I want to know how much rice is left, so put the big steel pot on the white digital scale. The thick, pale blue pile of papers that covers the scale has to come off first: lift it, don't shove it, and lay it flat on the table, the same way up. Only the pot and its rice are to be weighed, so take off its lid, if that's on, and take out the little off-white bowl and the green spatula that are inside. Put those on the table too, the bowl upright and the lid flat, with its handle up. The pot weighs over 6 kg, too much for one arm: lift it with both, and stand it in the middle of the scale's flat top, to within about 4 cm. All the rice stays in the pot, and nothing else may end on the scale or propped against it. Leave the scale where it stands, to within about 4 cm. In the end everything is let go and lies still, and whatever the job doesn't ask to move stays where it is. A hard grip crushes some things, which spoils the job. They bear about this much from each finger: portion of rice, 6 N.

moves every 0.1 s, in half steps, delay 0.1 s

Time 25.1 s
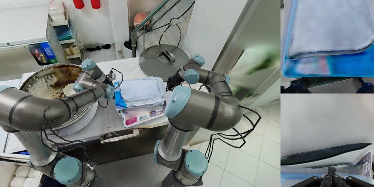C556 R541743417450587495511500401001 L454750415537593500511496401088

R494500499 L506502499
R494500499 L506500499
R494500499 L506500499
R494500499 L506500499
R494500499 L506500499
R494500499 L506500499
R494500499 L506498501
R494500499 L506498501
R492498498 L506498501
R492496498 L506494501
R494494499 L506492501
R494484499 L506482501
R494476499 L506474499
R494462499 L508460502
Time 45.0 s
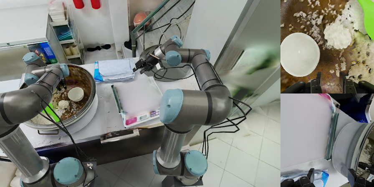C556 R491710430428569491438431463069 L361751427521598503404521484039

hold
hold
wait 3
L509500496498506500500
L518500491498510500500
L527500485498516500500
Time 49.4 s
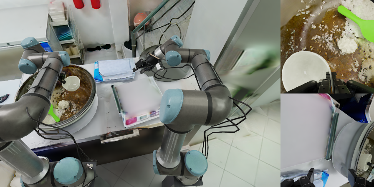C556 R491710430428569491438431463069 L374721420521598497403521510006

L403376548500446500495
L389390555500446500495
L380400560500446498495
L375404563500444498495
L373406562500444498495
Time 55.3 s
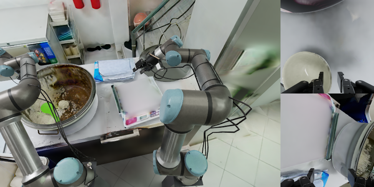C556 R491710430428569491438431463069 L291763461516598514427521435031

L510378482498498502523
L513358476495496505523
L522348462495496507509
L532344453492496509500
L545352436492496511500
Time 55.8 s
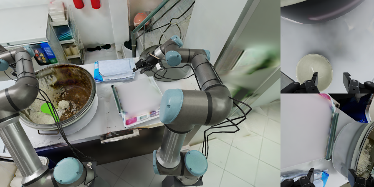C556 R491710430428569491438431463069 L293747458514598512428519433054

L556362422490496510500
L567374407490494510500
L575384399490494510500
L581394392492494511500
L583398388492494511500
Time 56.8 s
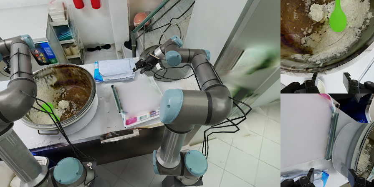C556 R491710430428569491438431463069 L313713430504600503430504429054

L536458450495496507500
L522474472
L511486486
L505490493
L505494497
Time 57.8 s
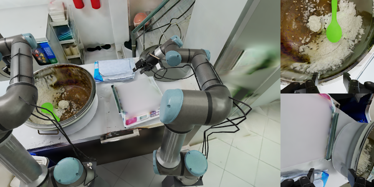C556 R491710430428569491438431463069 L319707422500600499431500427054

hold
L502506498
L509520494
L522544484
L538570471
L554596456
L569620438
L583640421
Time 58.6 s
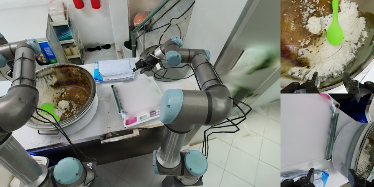C556 R491710430428569491438431463069 L324716418500600500431500427054

L591654402
L598660387
L599660373
L596654366
L590642365
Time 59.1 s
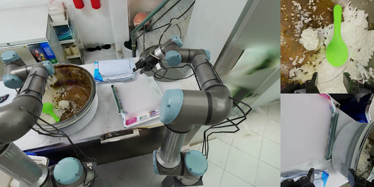C556 R491710430428569491438431463069 L337736405500600500431500427054

L581626371
L567604387
L550576414
L532550443
L519528465
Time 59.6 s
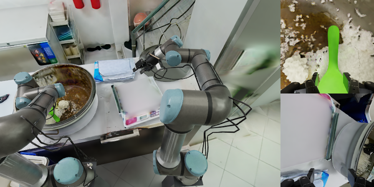C556 R491710430428569491438431463069 L348754387500600500431500427054

L510516482
L506508491
L503504495
L503502496
hold
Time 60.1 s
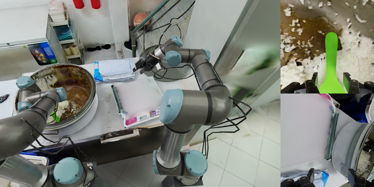C556 R491710430428569491438431463069 L350756384500600500431500427054

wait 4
L496508501
L493518503
L493528503
L492534500
L494536501
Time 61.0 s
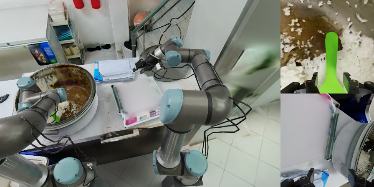C556 R491710430428569491438431463069 L349759384500600500431500427054

L494536499
L496532499
L496528499
L498520498500500500460
L498514498500500500460
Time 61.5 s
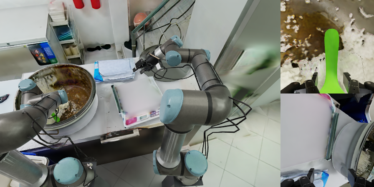C556 R491710430428569491438431463069 L349763385500600500431500427054

L498508498500500500460
L498506498
L498504500500500500460
L498504498500500500470
L498504498500500500470
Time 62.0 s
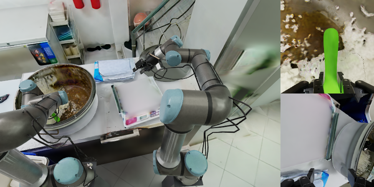C556 R491710430428569491438431463069 L349764385500600500431500427030

L498504498500500500470
L498488498
L498472498
L498442498
L498412502
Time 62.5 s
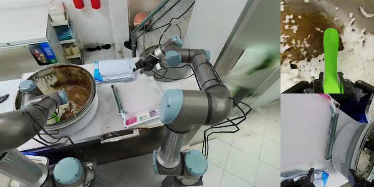C556 R491710430428569491438431463069 L349763384500600500431500427030

L498382502
L498360502
L498346500
L498336500
L491332504500512500490
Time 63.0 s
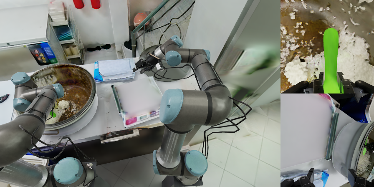C556 R491710430428569491438431463069 L349746385500600500431500427030

L484332509500524500490
L463338521500536500490
L447346532500544500490
L425362548500550500490
L409376559500552500490
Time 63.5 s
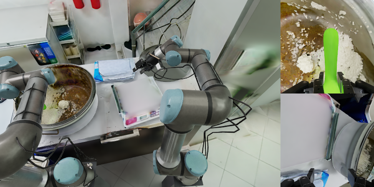C556 R491710430428569491438431463069 L345722387500600500422500437030

L397390567500552500490
L390398572500552500490
L385404575500552500490
L383406577500552500490
L381408576500552500490
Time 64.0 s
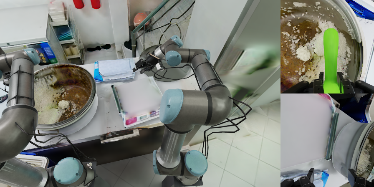C556 R491710430428569491438431463069 L330705397500600500408500460030

L380410578500552500490
L380410578500552500490
L381410576500552500490
L388416571500552500490
L395422565500552500490
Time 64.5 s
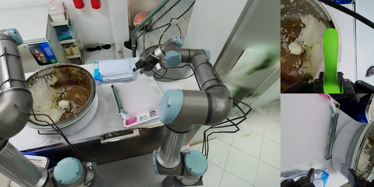C556 R491710430428569491438431463069 L310690411500600500401500490030

L423444548500540500490
L449464531500528500490
L473480515498516500490
L486490507498508500490
L493496503
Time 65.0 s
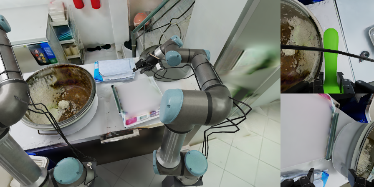C556 R491710430428569491438431463069 L302683416500600500400500506030

L496498501
hold
hold
hold
hold
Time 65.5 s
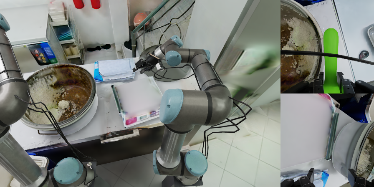C556 R491710430428569491438431463069 L301682417500600499400500507030

hold
L495514505
L482552519
L462610539
L442678558
L427744567
L440706553
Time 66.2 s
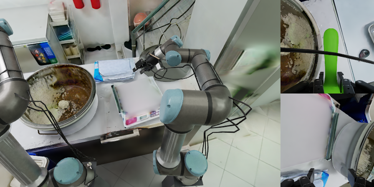C556 R491710430428569491438431463069 L297694421500600500400500507030

L437744549
L438774537
L452724525
L454750515
L461760500
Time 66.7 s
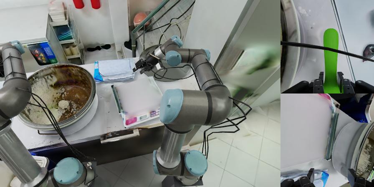C556 R491710430428569491438431463069 L287730428500600500400500507030

L472706496
L476708487
L483684482
L487652481
L493608484
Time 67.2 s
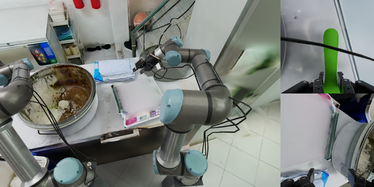C556 R491710430428569491438431463069 L283763427500600500400500507030

L496566489
L499536494
L500518498
L500510498
L500506500
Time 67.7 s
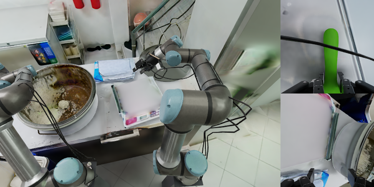C556 R491710430428569491438431463069 L282773426500600500400500507030

hold
hold
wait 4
L502502500500496500490
L504506499500490500490
L506508499500486500490
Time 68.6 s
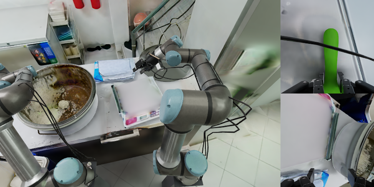C556 R491710430428569491438431463069 L282774426500600499400500506030

L508510500500482500490
L506508501500486500521
L506504501502490500521
L504502503502494500521
L504502503500498500521
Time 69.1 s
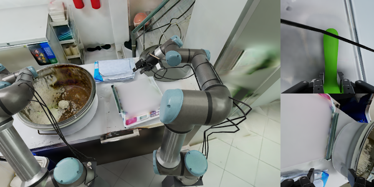C556 R491710430428569491438431463069 L282775426500600500400500499032

L504500501500498500518
hold
L502484502
L502468500
L502438498502498488518
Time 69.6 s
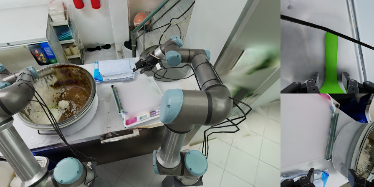C556 R491710430428569491438431463069 L283775426500600500400500498051

L503410496502496478518
L505388473505494466518
L509374447504492460518
L511368423505490456500
L515364405505490454500
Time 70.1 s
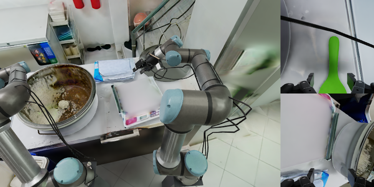C556 R491710430428569491438431463069 L284763423513599501401513496069

L517366395507490454500
L518366389507490454500
L518366387507490454500
L518366387507490453500
L532370392505490452500
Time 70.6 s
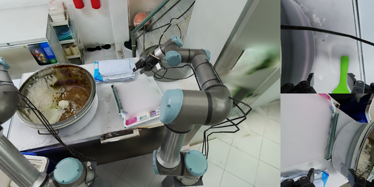C556 R491710430428569491438431463069 L287741406538592505408539491069

L543372398505490452500
L559388418505490452500
L572400435505490454500
L572420455507490454500
L567436469507490454500
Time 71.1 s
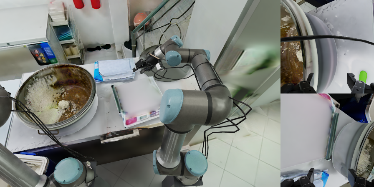C556 R491710430428569491438431463069 L294726394558581509420559488069

L549456479505492464500
L531470488503494476500
L516484493503496486500
L507494497502498492500
hold
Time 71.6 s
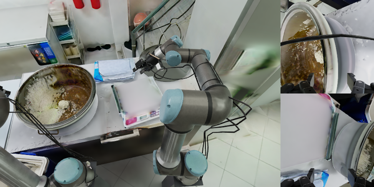C556 R491710430428569491438431463069 L301719391570570513431571487069

hold
hold
hold
hold
hold
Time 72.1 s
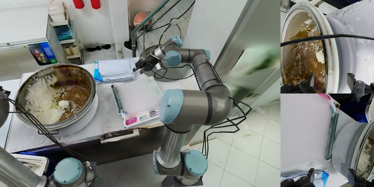C556 R491710430428569491438431463069 L302719391571569514432573487069

hold
R492502500
R469506502498502500500
R434514503494504501500
R394524501490508500500
R354532495485510501500
R318536484482512500500
R292540471479514502500
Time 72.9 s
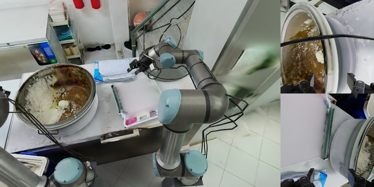C556 R480712431428569491437430467069 L301719391571569514432572487069

R274542455477514504500
R269540440477514504500
R276538427476512506500
R296534421476510506500
R328528423479508504500
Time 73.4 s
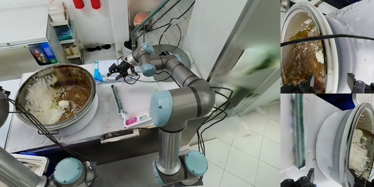C556 R444719423426566488436425481069 L301719391571569514432572487069

R372522438483506503500
R417514457489504502500
R450508474494502501500
R474504487
R487502493
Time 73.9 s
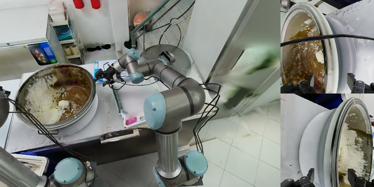C556 R429721416425565485437424488069 L301719391571569514432572487069

R495500497
hold
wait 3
R494506501 L504508499
R488512500 L510514500
R482518498 L518524502
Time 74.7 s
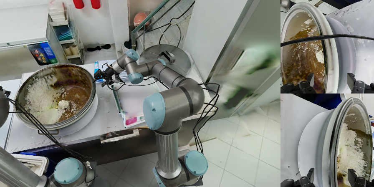C556 R428722415425564485437424488069 L302720391571569514432572487069

R478522496 L522528502
R482518496 L520524504
R480518496 L520524504
R482518496 L520524504
R482516496 L518522504
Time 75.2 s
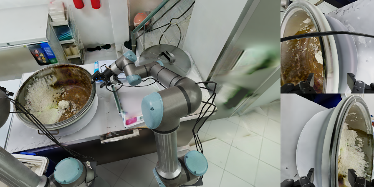C556 R425724415425564485437423488069 L305723391571569514432572487069

R482516496 L518522504
R484516497 L518520504
R484516497 L518518504
R486514497 L516516503
R488512498 L516516503
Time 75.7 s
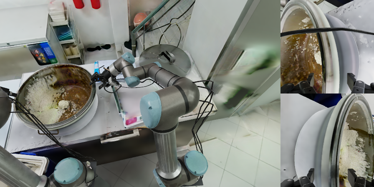C556 R422727414425564485437423488069 L307726391571569514432572487069

R488510498 L514514503
R490510498 L514514503
R490510498 L512512502
R492510500 L510512502
R492508500 L510510502
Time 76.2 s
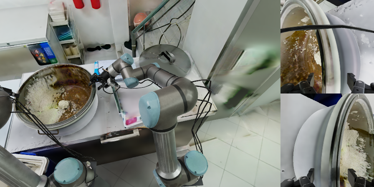C556 R420728414425564485437423488069 L309728392571569514432572487069

R494506501 L508508502
R494506499 L505506503
R496506499 L505506503
R496506499 L505506503
R496506499 L506506501
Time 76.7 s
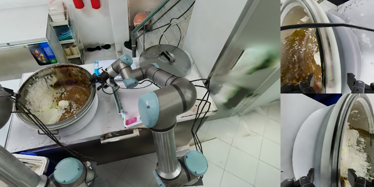C556 R419729414425564485437423488069 L310729392571569514432572487069

R496506499 L506506501
R496506499 L506506501
R496504499 L506506501
R496504499 L506506501
R496504499 L506506501
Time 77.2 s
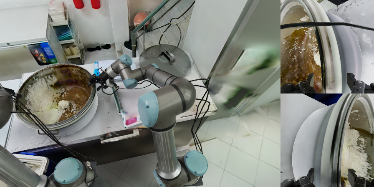C556 R419730414425564485437423488069 L311730392571569514432572487069

R496504499 L504506501
R496506499 L504506503
R496504499 L504506503
R498504500500500500486 L504504503500500502486
R498502500500500500486 L502502500500500500486
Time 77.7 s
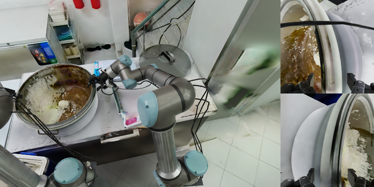C556 R418730413425564485437423488069 L312731392571569514432572487069

R500502500500500500479 L502502500500500500480
R500502500500500500479 L500502500500500500479
R500500500500500500486 L500502500500500500488
R500500500500500500490 L500500500500500500490
R500500500500500500492 L500500500500500500493
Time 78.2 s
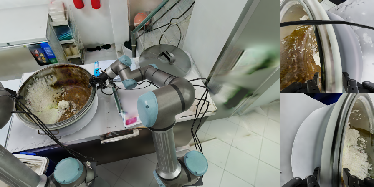C556 R418730413425564485437423488049 L312731392571569514432572487049

R500500500500500500494 L500500500500500500494
R500500500500500500493 L500500500500500500494
R500500500500500500494 L500500500500500500495
R500500500500500500494 L500500500500500500494
R500500500500500500495 L500500500500500500495
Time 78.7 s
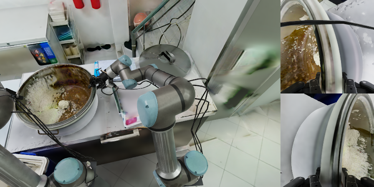C556 R418730413425564485437423488042 L312731392571569514432572487041

R500500500500500500493 L500500500500500500494
R500500500500500500494 L500500500500500500494
R502500500500500500486 L500500500500500500487
R502502500500500500487 L498502500500500500487
R502502500500500500463 L498502500500500500463
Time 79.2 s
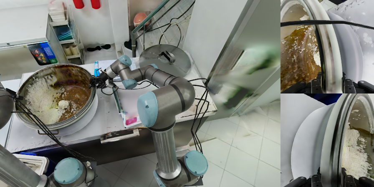C556 R418730413425564485437423488038 L312731392571569514432572487038

R502500500500500500463 L498502500500500500463
R502500500500500500463 L498502500500500500463
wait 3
R500500500 L500500500
R500498500 L500500502
R500496500 L500498502
R498496500
R498494500
R498494500502500502490 L500496502
R498492500 L502496502
R496492501 L502496502
R496490501 L502496502
R496488501 L501494504
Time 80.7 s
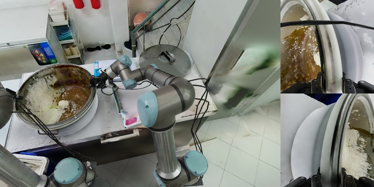C556 R418730413425564485437423488038 L312731392571569514432572487038

R496488501 L501494504
R496486501 L501494504
R494486501 L501492504
R494484501 L503492505
R494484501 L503490505
R494482501 L503490505
R494480501 L503488505
R494478501 L503486505
R494476499 L502486502
R494476499 L502484502
R494472499 L504482503
R494470501 L501480504
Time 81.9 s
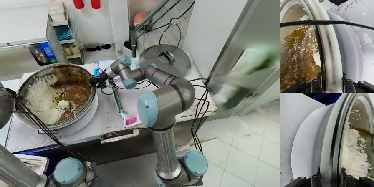C556 R418730413425564485437423489038 L312731393571569513432572487038

R494468501503498505490 L501478504
R494466501503498505490 L501474504
R494466501503498505490 L501474504
R494466501503498505490 L502472502
R494468501 L504476503
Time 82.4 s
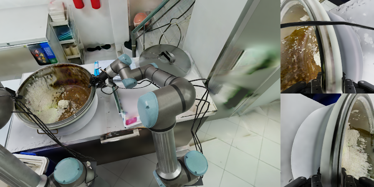C556 R418728413425564485437423488038 L312729393571569513432572487038

R494472501 L504480503
R494474501 L504482503
R494476501 L502486502
R494478501 L501486504
R494478501 L501486504
R494478501 L501486504
R494478501 L502488502
R494478501 L504488503
R494478501 L504488503
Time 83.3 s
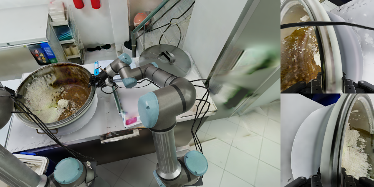C556 R418727413425564485437423488038 L312728393571569513432572487038

R494474501 L504484503
R494468499 L504478503
R494460499 L505470503
R496452499 L505462503
R498444500 L509452504
R500436500 L511446506
R504428499 L515438507
R508422500 L521430508
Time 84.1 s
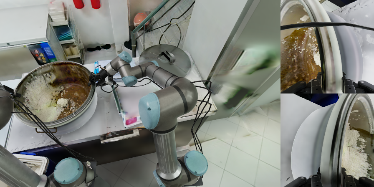C556 R418722413425564485437423488038 L313723393571569513432572487038

R516416499504500503490 L527424507
R523412498 L533420509
R529410498503502505490 L541420510
R535412497 L547420509502500498490
R539416498 L551424510
